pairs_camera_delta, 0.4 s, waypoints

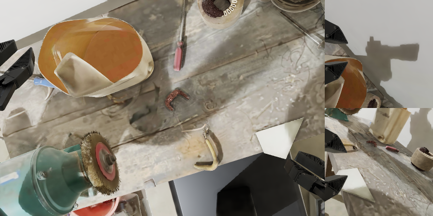R 297 119 743, -64 -49 59, 74 -22 64, 42. L -263 -103 617, 41 -72 57, 90 40 -15, 34. Camera 850, -18 5 -98

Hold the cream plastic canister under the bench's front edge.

R: position x=+14 y=+24 z=-1 rotation rx=+0.2 ry=-11.9 rz=+1.8 grip=-2 | L: position x=+0 y=+0 z=+0 rotation rx=+0.0 ry=+0.0 rz=+0.1 grip=-1
